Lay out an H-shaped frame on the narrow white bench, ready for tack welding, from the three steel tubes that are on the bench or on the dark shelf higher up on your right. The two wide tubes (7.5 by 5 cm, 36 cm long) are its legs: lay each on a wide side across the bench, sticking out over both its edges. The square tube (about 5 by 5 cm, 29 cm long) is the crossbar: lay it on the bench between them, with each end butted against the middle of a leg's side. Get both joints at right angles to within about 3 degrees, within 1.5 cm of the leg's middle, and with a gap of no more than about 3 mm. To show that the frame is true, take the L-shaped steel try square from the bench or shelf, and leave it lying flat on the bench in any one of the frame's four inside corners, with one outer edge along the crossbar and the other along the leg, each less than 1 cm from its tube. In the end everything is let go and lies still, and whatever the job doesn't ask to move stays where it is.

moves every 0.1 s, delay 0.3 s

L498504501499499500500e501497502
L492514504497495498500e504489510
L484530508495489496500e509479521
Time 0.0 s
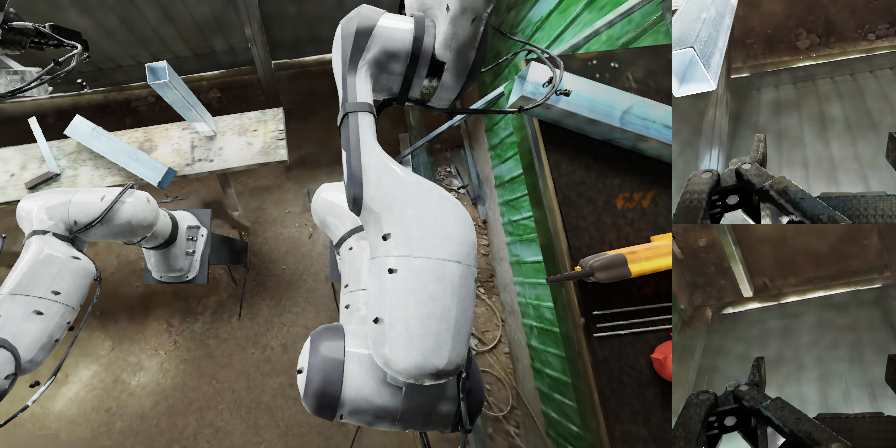C582 R535637366499587549400498501088e517595216 L359640365498589546400499499088e372594216

L476544512493485495500e512469533
L470556509492481494500e512465542
L465564504490478494500e509464551
L463570496490476493500e505467557
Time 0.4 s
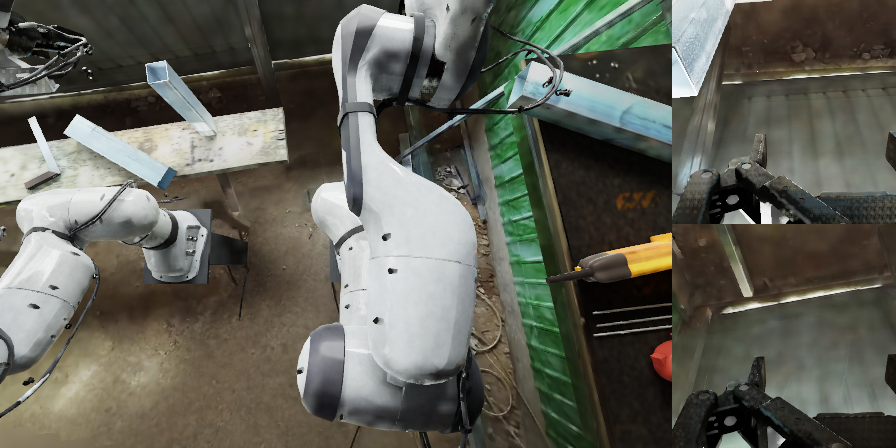C582 R535637366499587549400498501088e517595216 L355649366497591540401503487088e374589221

L463574487489474493500e500470562
L464575478490474494500e495476564
L468572471490474495500e490482563
L474566467491476495500e486489559
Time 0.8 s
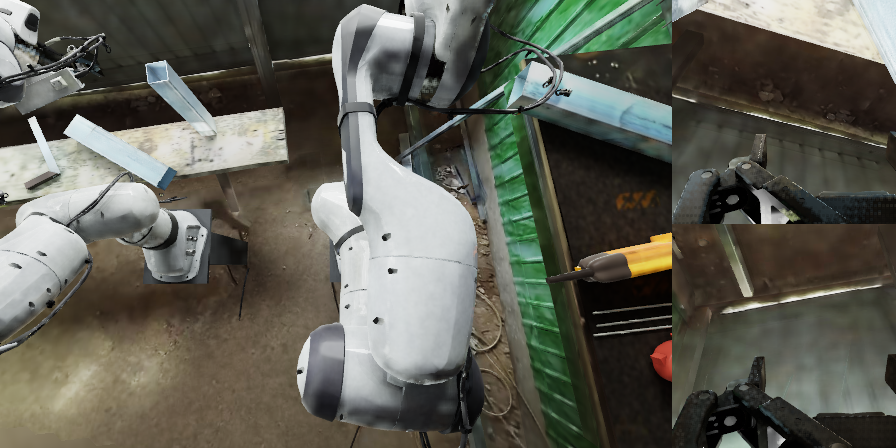C582 R535637366499587549400498501088e517595216 L338681364496598522415508448088e377574246

L480557465491479496500e483494552
L486545468493482497500e483498541
L491532475495487498500e487500529
L494519485497493499500e492501517
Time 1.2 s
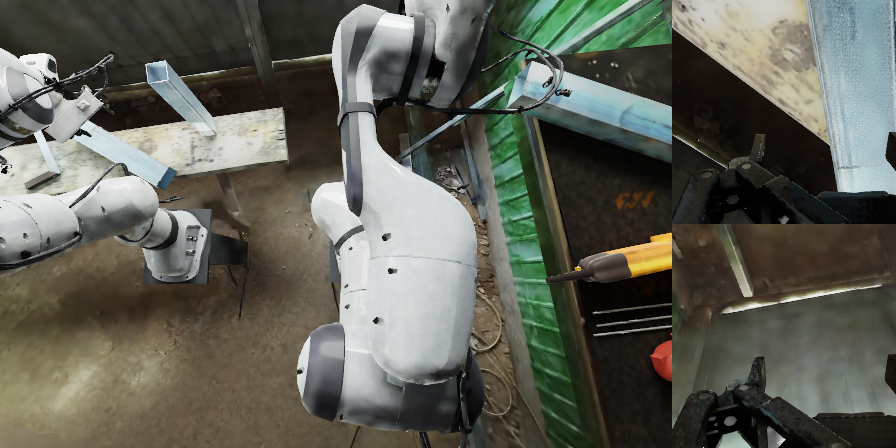C582 R535637366499587549400498501088e517595216 L327707351499600507437505422088e373568268

L498507495e497500506
hold
hold
hold
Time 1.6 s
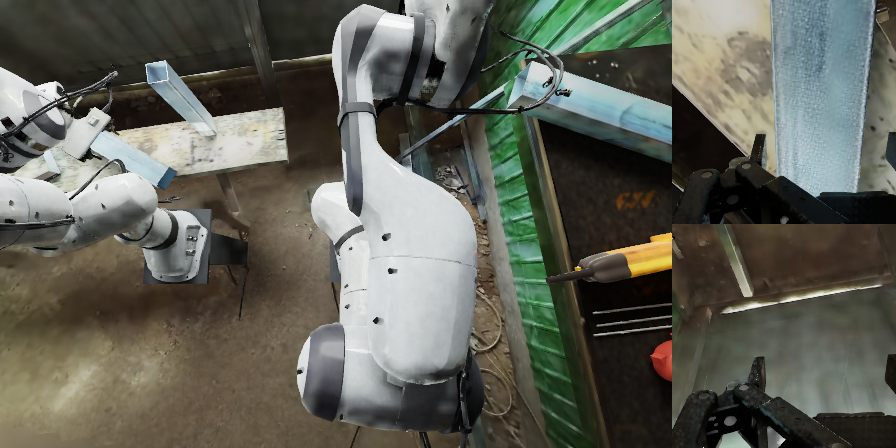C582 R535637366499587549400498501088e517595216 L324720342501600500451500413088e368568280

hold
L500507500
L500515500
L500522501
L500520501
L499515501
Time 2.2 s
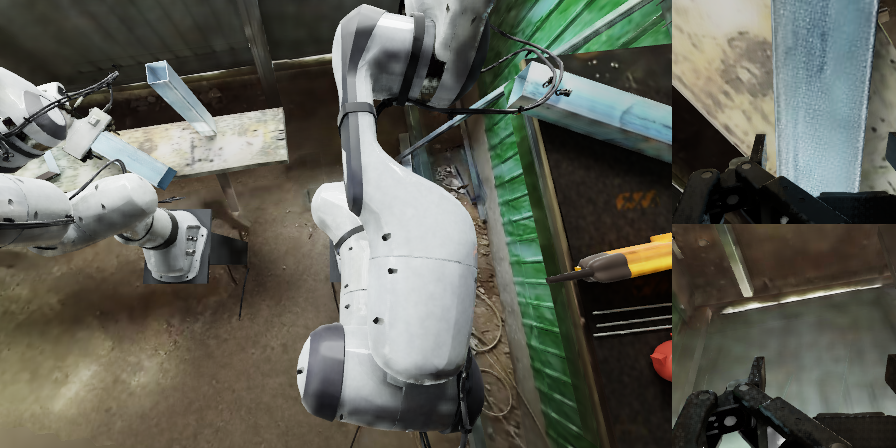C582 R535637366499587549400498501088e517595216 L324721342501600500451500413088e367568281

L499510501
L500509501
L500508501
L500508501
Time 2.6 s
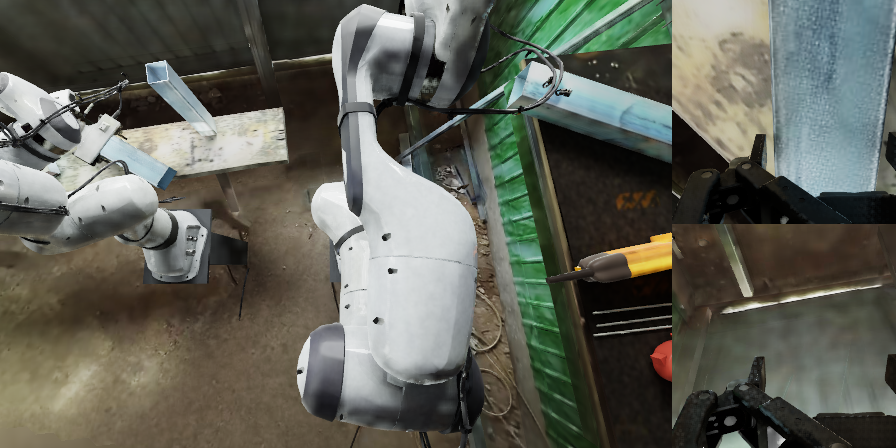C582 R535637366499587549400498501088e517595216 L324728342501600500451500413088e363569291

L499508501
L500508501
L500508501
L500505501
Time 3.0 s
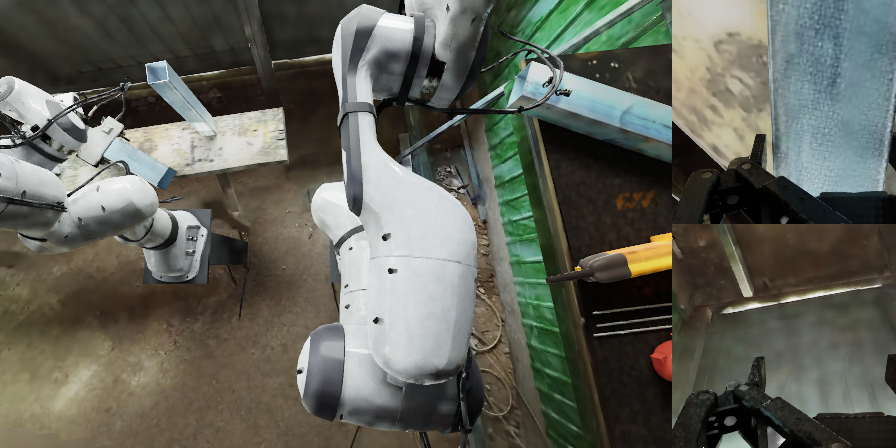C582 R535637366499587549400498501088e517595216 L324731342501600500451500413088e362571295

L499502501
hold
hold
hold
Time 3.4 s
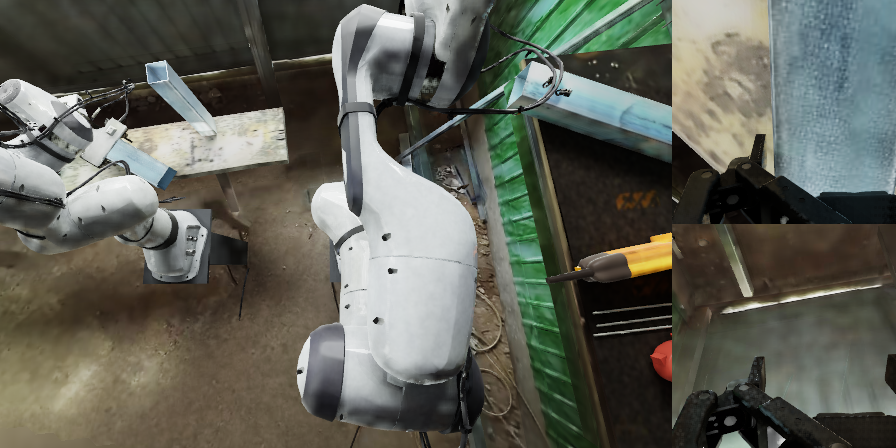C582 R535637366499587549400498501088e517595216 L324733342501600500451500413088e361572299

hold
L500500500500500500460
L500500500500500500460
L500500500500500500460
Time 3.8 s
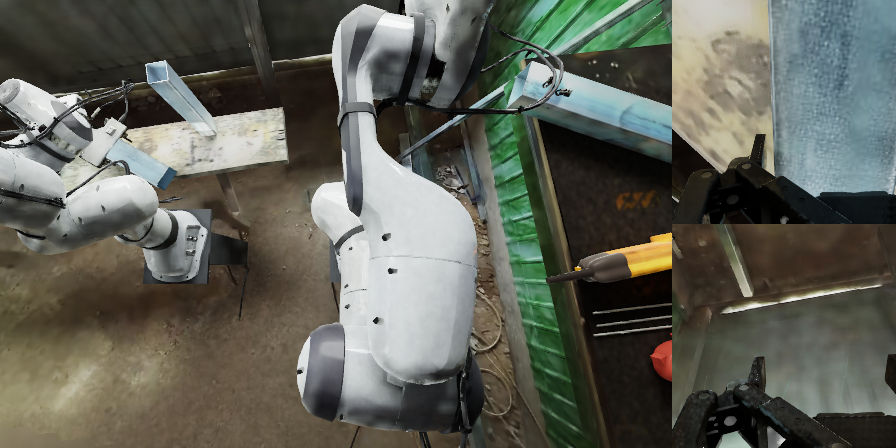C582 R535637366499587549400498501088e517595216 L324733342501600500451501413088e361572299

L500500500500500500460
L500500500500500500460
L500500500500500500460
L500482500
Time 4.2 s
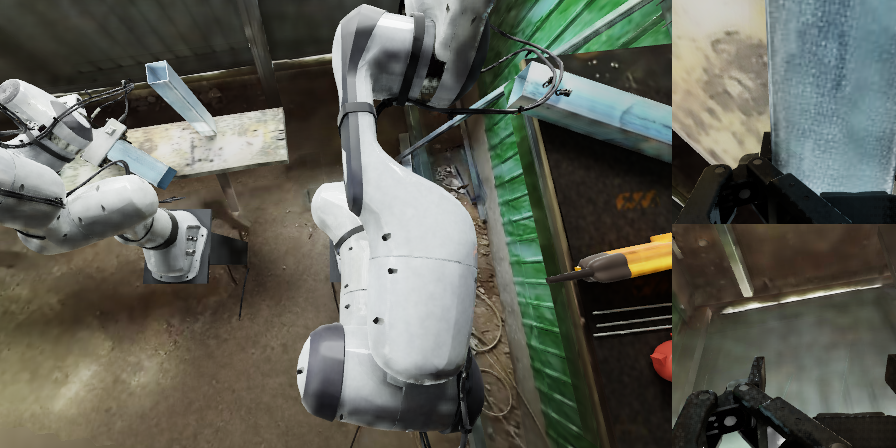C582 R535637366499587549400498501088e517595216 L324733342501600500451501413077e361572299

L500463500
L503452502501503500490
L506456502501506500490
L508479502500512500490
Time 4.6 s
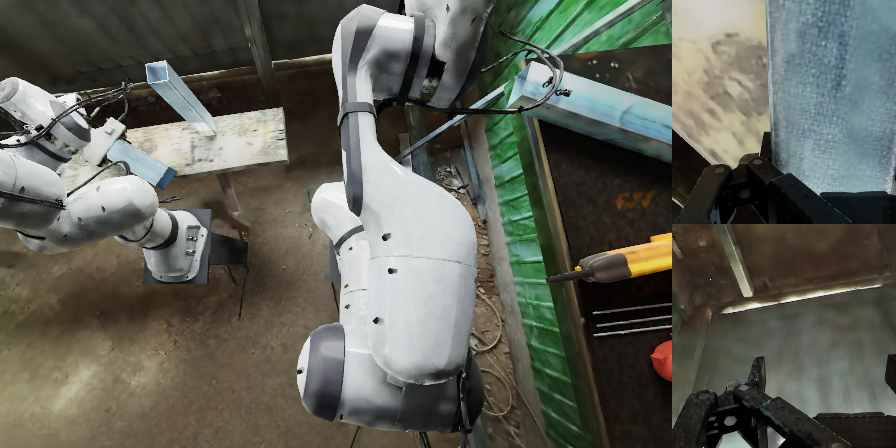C582 R535637366499587549400498501088e517595216 L324730342501600499451500413077e362571295

L506491505500517501490
L505497504500518501490
L505496504501518500490
L507495505501519500490
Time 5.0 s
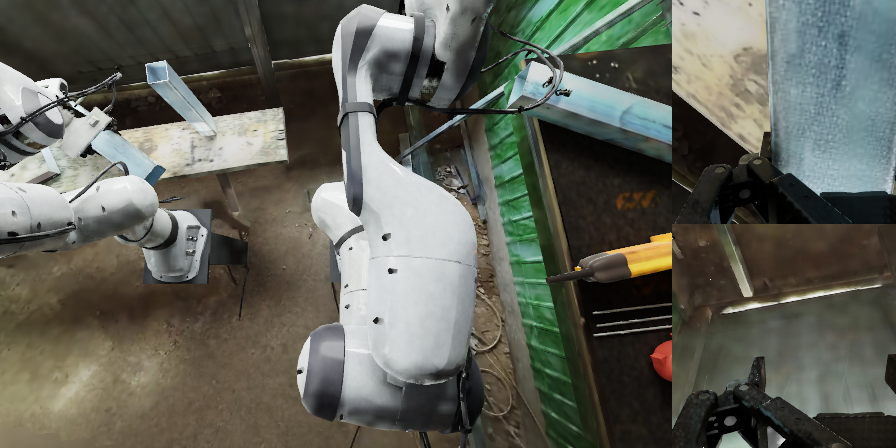C582 R535637366499587549400498501088e517595216 L327717343501600500439501421077e369567275

L507495505501519500490
L508495505500518500490
L507496505500517500490
L504496504501510500490
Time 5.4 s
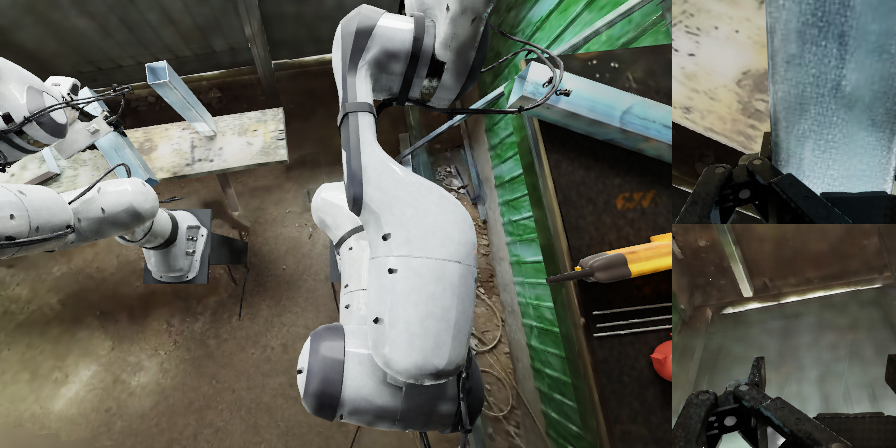C582 R535637366499587549400498501088e517595216 L330716344501600500419500442077e369567274

L503496504501509500490
L504496504501512500490
L505496504501512500490
L505496504501512500490
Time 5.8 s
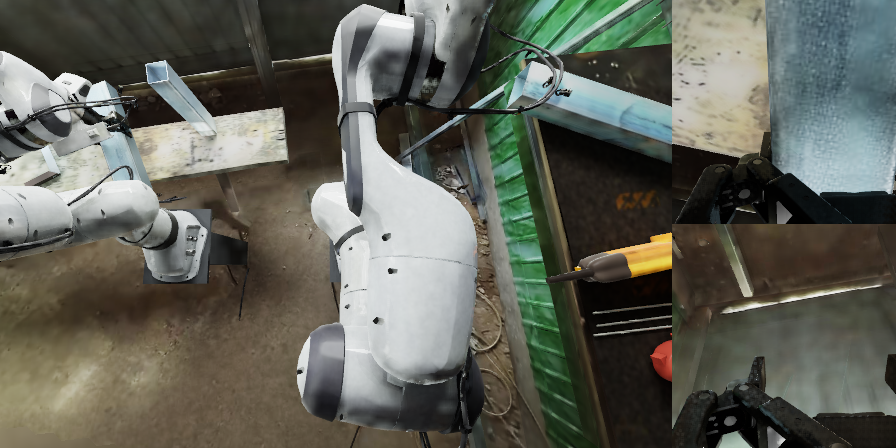C582 R535637366499587549400498501088e517595216 L333716346501600499408500460077e368568273

L504496504501513500490
L504496503500509500490
L501496502500503500490
L499496502
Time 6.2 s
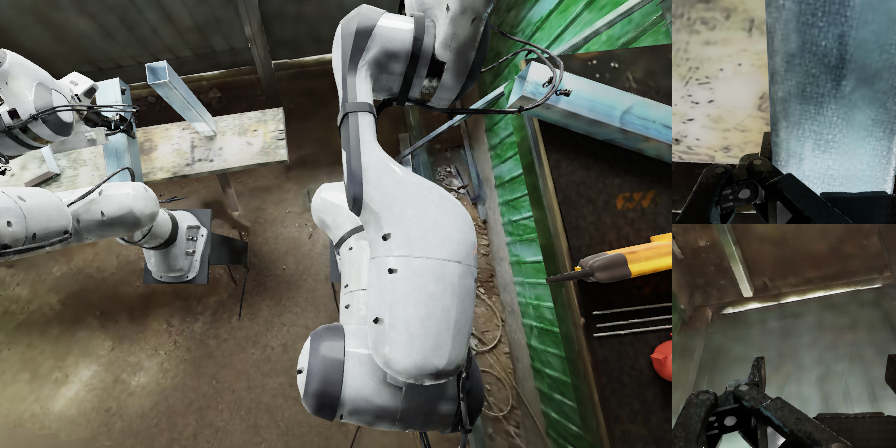C582 R535637366499587549400498501088e517595216 L336716347501600499402501479077e368568273

L498496502
L499496502
L499496502
L499496502
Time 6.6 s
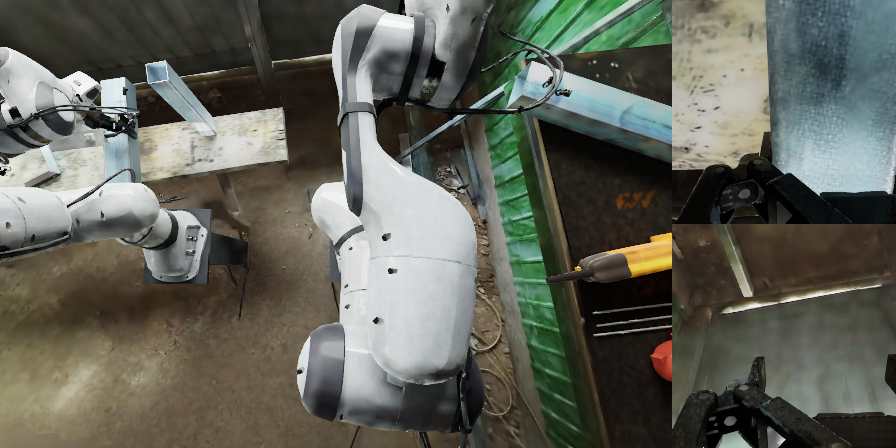C582 R535637366499587549400498501088e517595216 L337716347501600499401501484077e368568272

L499498501
hold
hold
hold
L499511500
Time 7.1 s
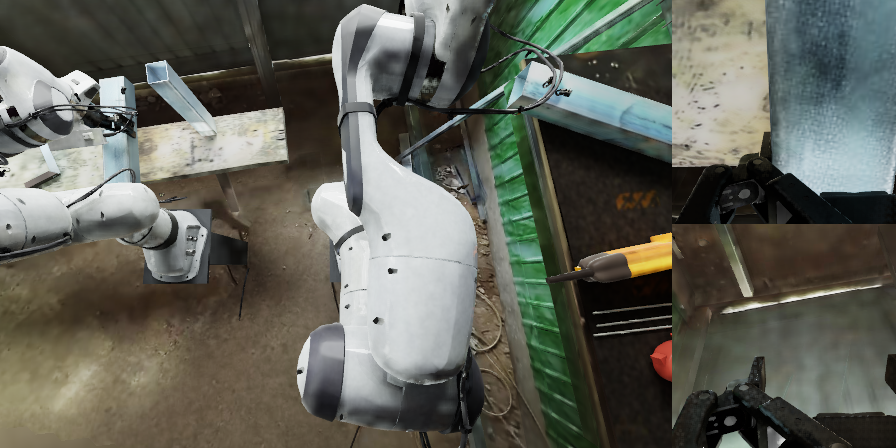C582 R535637366499587549400498501088e517595216 L336715347501600499401501484077e368568273

L500522500
L500529500
L501525502
L500518502
L499512501
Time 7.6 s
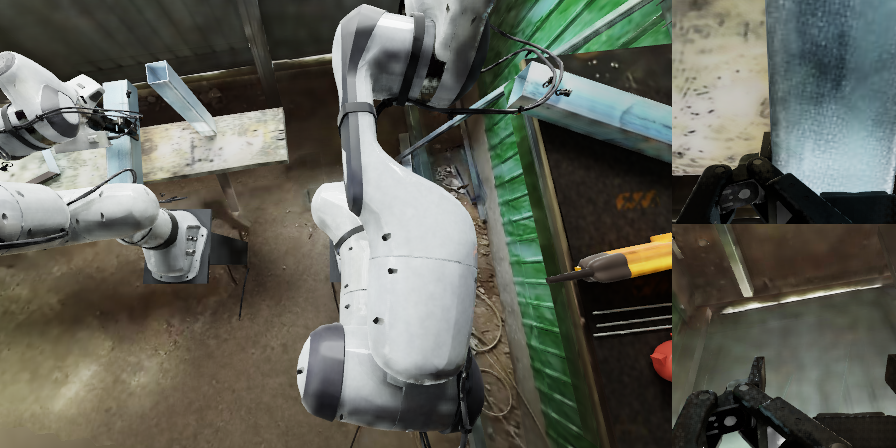C582 R535637366499587549400498501088e517595216 L336721347501600499401501484077e367568278

L500510500
L500509500
L500509500
L499509500
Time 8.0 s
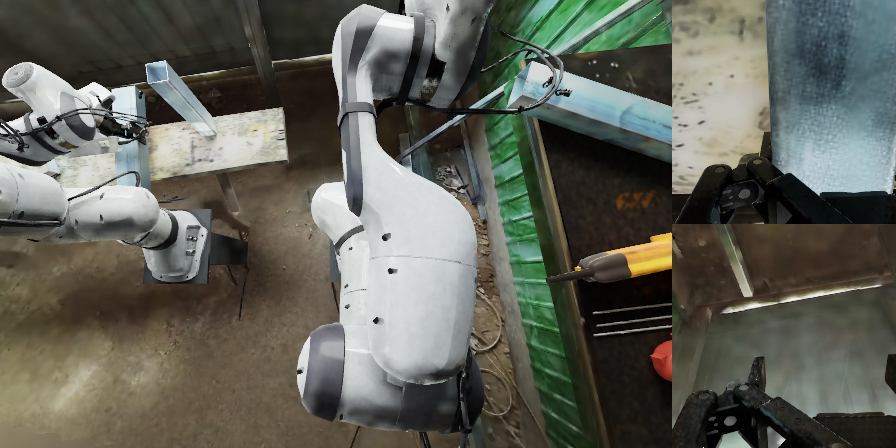C582 R535637366499587549400498501088e517595216 L336728348501600499401501484077e365569291

L499508500
L500507500
L500508499
L500505500
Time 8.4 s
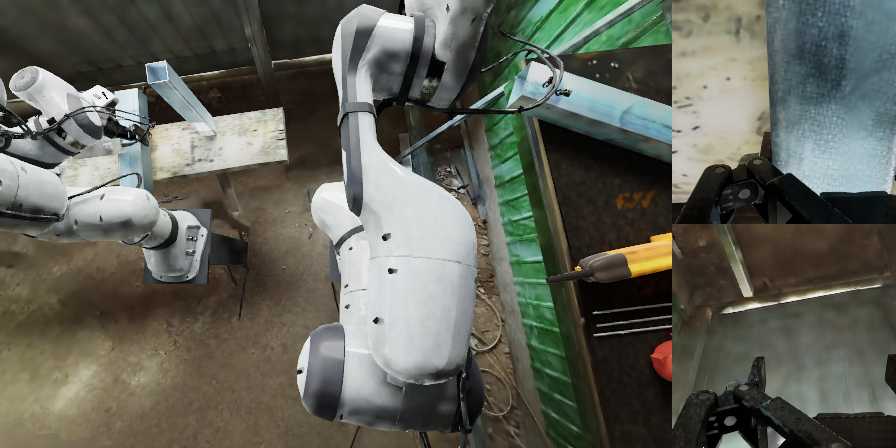C582 R535637366499587549400498501088e517595216 L336731348501600499401501484077e366570296

L499502499
hold
hold
hold
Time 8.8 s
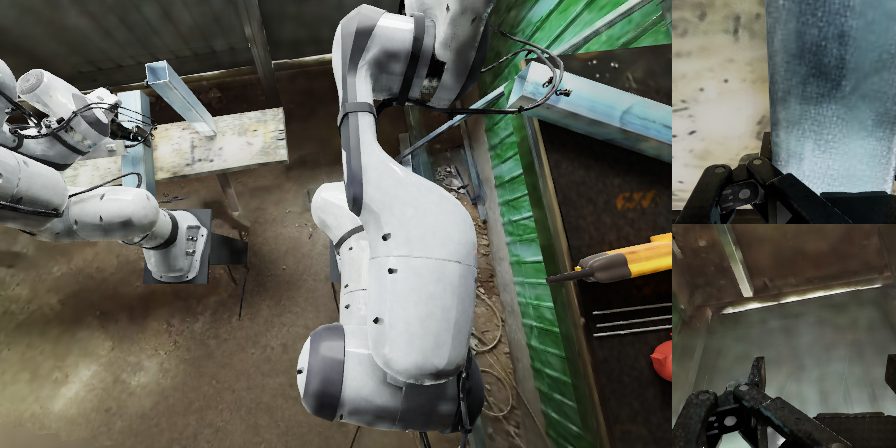C582 R535637366499587549400498501088e517595216 L336733348501600499401501484077e366571300

hold
L500500499500500500514
L500500500500500500511
L500500500500500500511
L500501499500500500506
L501485497
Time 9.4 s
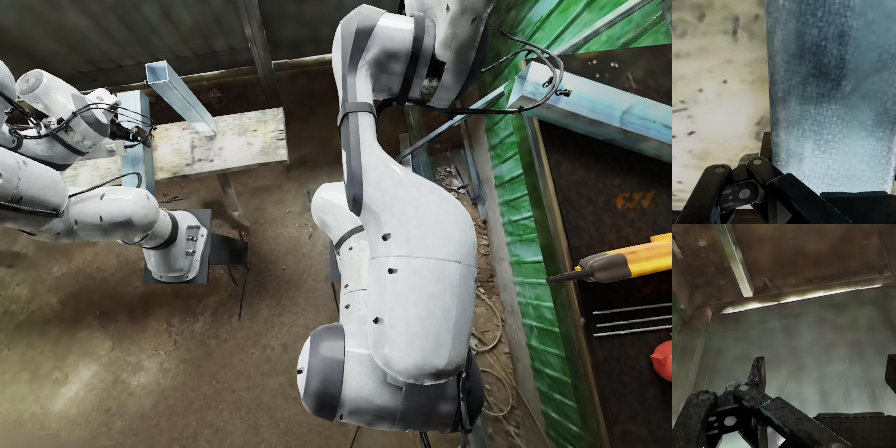C582 R535637366499587549400498501088e517595216 L336733348501600499401501484079e366571300

L500466499
L503451499499498498500e497488419
L504451497497497497500
L508472501494493493500
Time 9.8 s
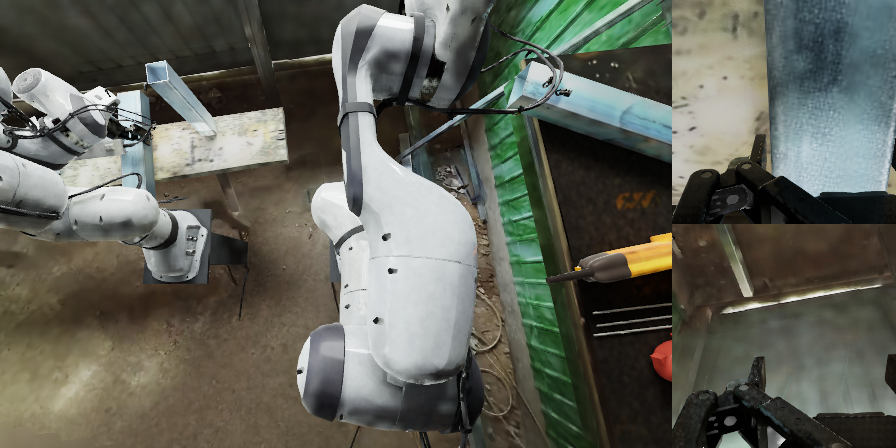C582 R535637366499587549400498501088e517595216 L336730348501600500401501484088e366570295

L509487504491489490500
L508492506491488487500
L508488505491488487500
L510487504492488488500
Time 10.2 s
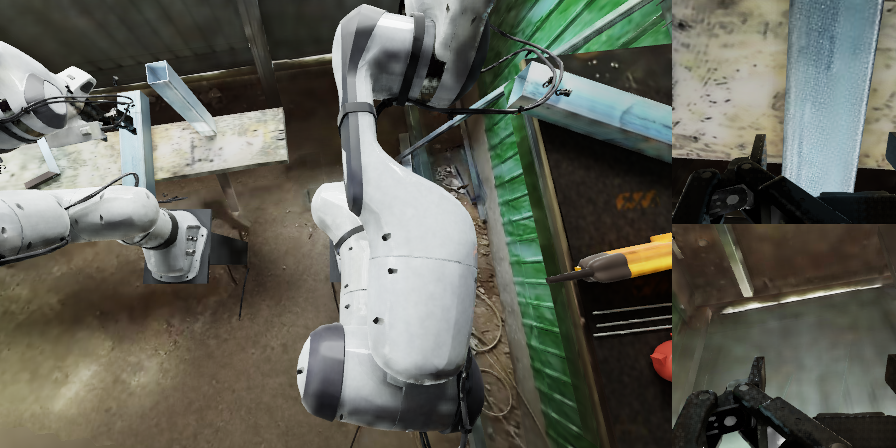C582 R535637366499587549400498501088e517595216 L338713348508600495403507475088e366568271

L510489505491489488500
L510490506491489488500
L509489507491488487500
L510488506492488488500
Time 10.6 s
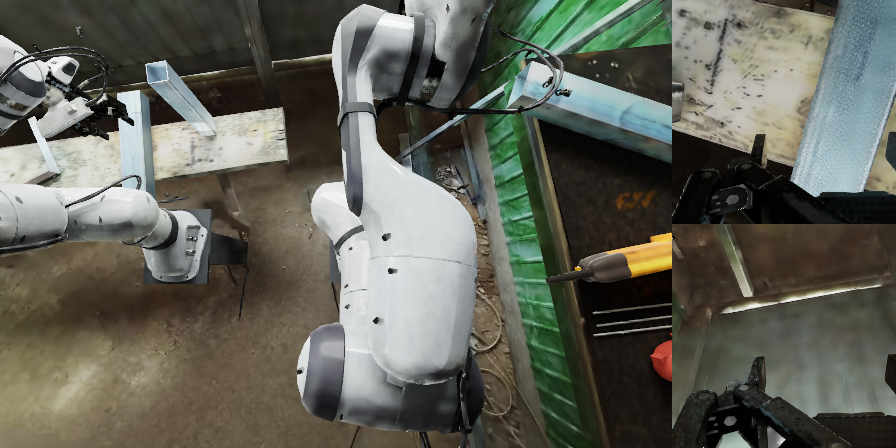C582 R535637366499587549400498501088e517595216 L342708349527595486412519456088e364568277

L510488505492488488500
L510488506492488488500
L509488506492488487500
L509488506492488488500
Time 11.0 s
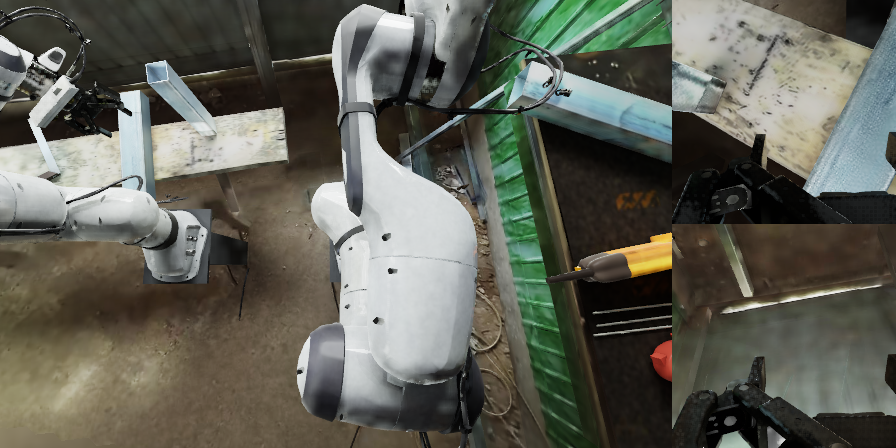C582 R535637366499587549400498501088e517595216 L346704351547586481426527438088e364569285

L509488506492488488500
L509488506492488488500
L509489506492488488500
L509489507492488488500
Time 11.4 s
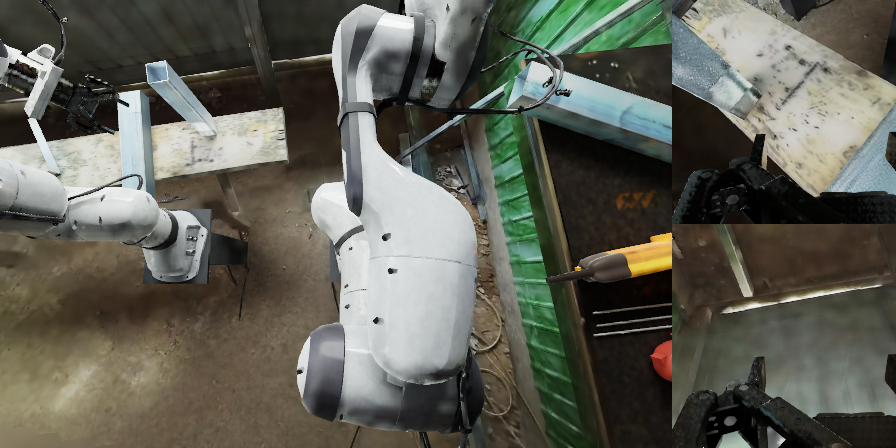C582 R535637366499587549400498501088e517595216 L350698353565574482444530423088e363570293

L509488507492488488500
L508488506492488488500
L509488506492488488500
L509488507492488488500
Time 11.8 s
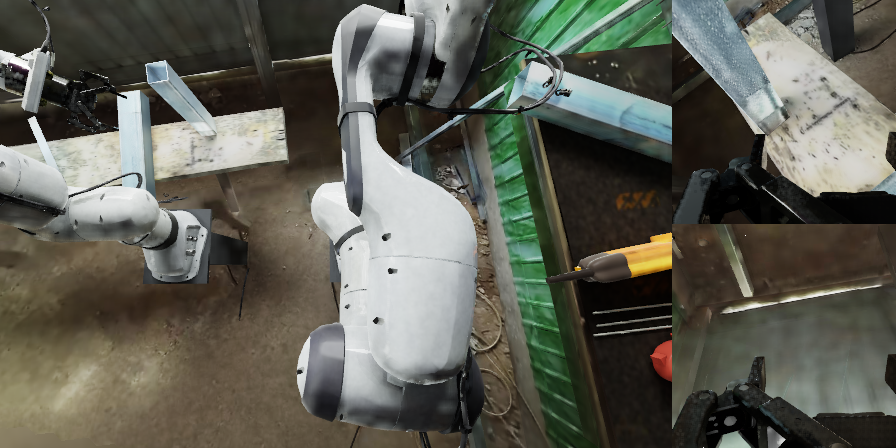C582 R535637366499587549400498501088e517595216 L354694355579559487465528411088e361572299

L509488507492488488500
L508488507492487488500
L508488506492487488500
L509489506492488488500
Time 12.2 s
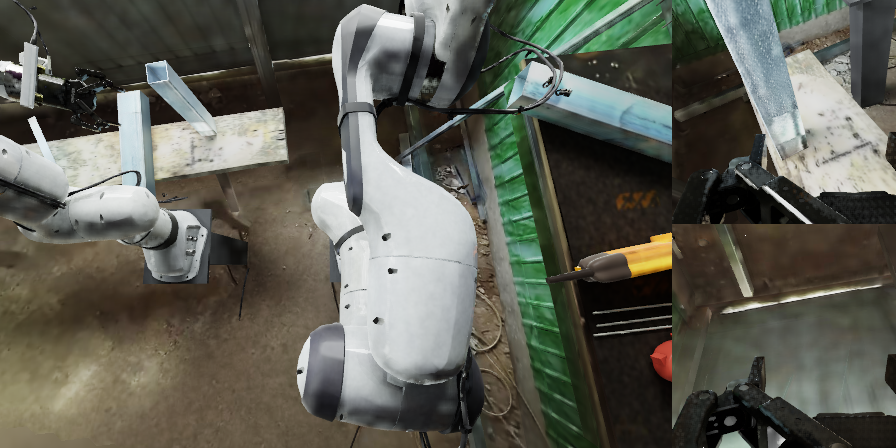C582 R535637366499587549400498501088e517595216 L358688357591541497489519402088e359574304

L509489507492488488500
L508490507493488489500
L507490505493489490500
L504494503496494494500
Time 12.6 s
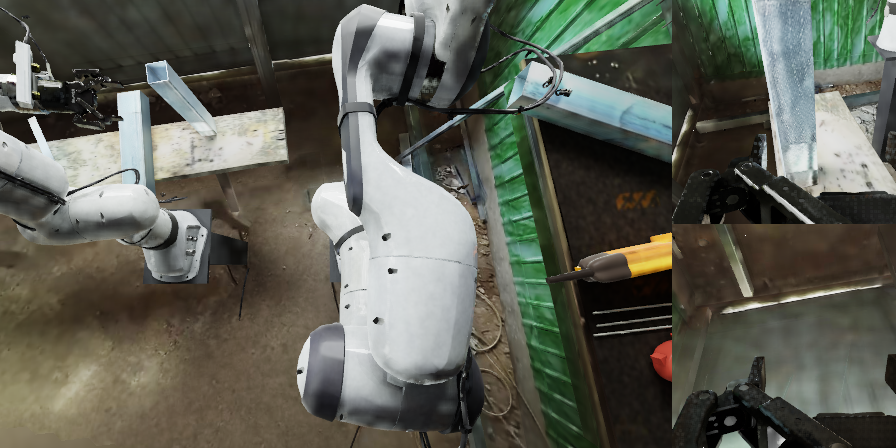C582 R535637366499587549400498501088e517595216 L361683359596525511510506401088e357575305

L502498503
L500500502
hold
hold
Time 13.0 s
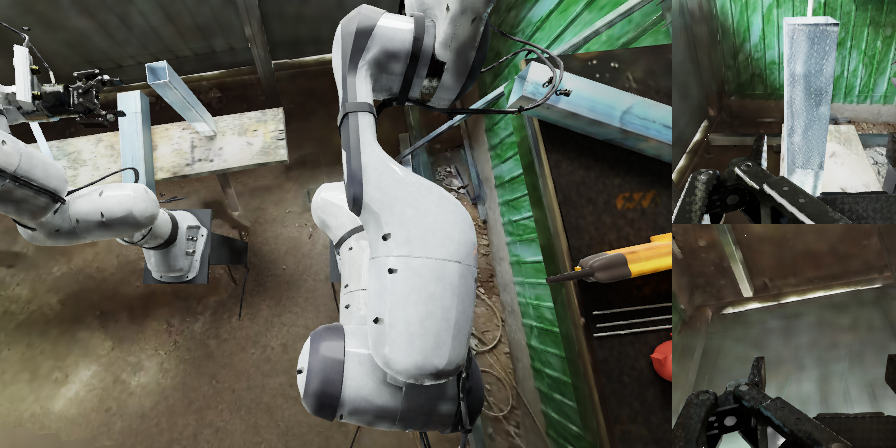C582 R535637366499587549400498501088e517595216 L363680360597517519519499402088e357575305

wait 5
L506506501
L511513502
L518521504
L519523504
L519522504
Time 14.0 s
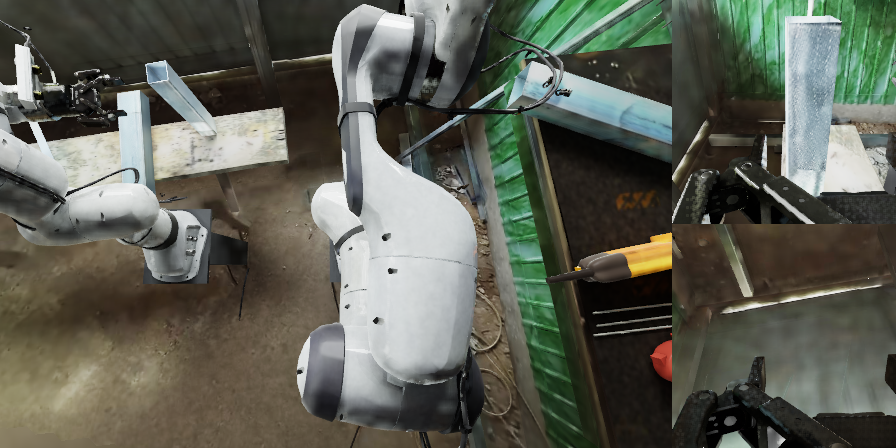C582 R535637366499587549400498501088e517595216 L365682361597516519519499402088e357576307

L517521504
L510513503
L509512502
L509511502
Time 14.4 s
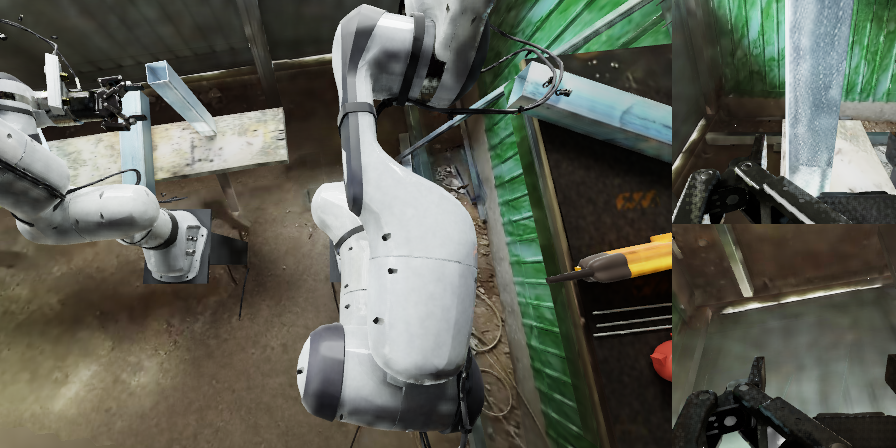C582 R535637366499587549400498501088e517595216 L372690362597516519519499402088e358578312

L512513502
L509510501
L505507501
L504506501
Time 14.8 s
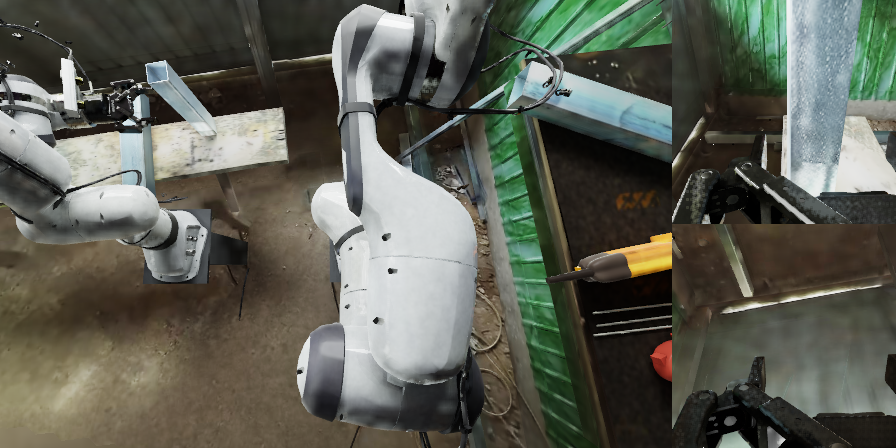C582 R535637366499587549400498501088e517595216 L376695363597516519519499402088e358580316

L505507501
L506507501
L505506501
L505506501
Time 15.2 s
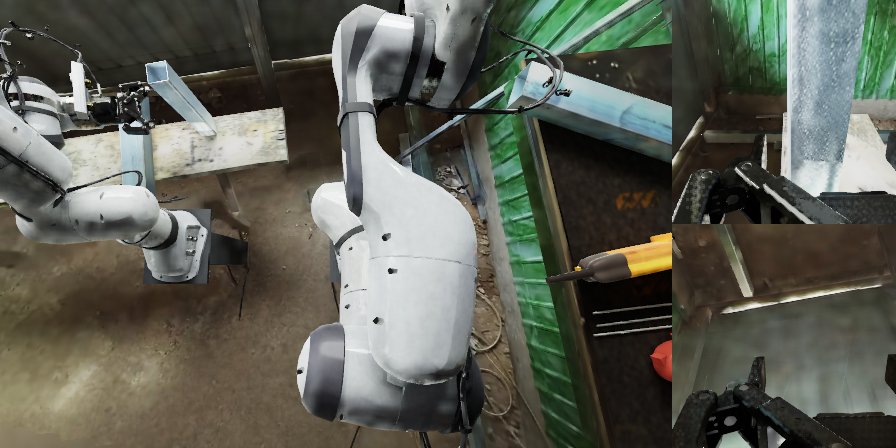C582 R535637366499587549400498501088e517595216 L379698364597516519519499402088e359581319

L503504500
L502502500
hold
hold
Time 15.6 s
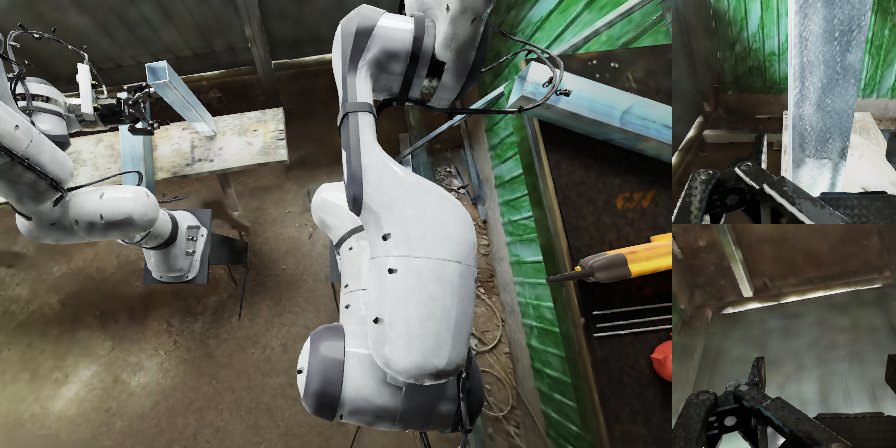C582 R535637366499587549400498501088e517595216 L381701364597516519519499402088e359582321

hold
L508500501500499501500
L515500502500497501500
L520500502
L517500502
L513500503
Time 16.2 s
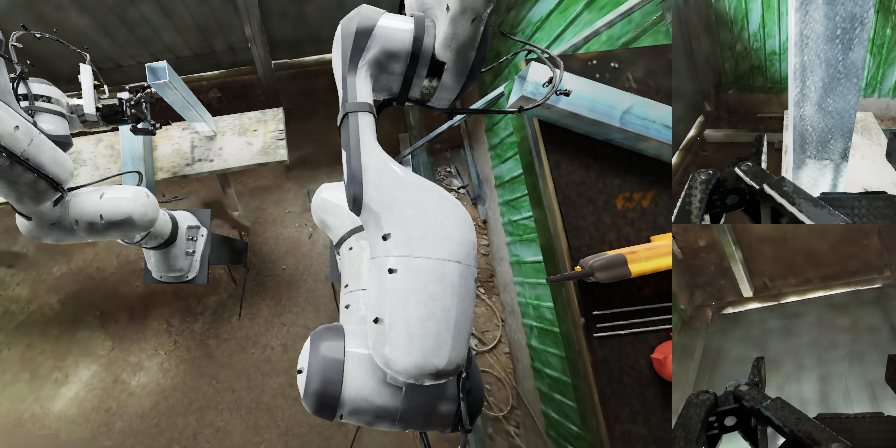C582 R535637366499587549400498501088e517595216 L382701364597517520520499402088e360582320

L509500503
L508500501
L507500501
L507500502
